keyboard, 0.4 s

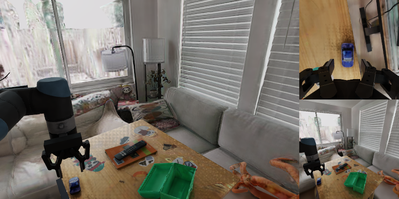R -263 415 466, 0 100 0, -90 0 -44, 54. Camera 488, -1 35 94, 100 2 0

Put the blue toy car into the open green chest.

> d1 f31 s1
